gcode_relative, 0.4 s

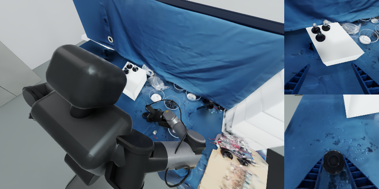R 328 -52 34, 0 71 -71, 100 0 0, 47. L 335 322 255, 79 -19 -58, -24 -97 0, 101. Camera -14 -255 945, 45 32 -83, 58 -81 0

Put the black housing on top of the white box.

T1 G91 G1 X0.2 Y-0.5 Z-0.1 A0.0 B0.0 C0.0 S0.0
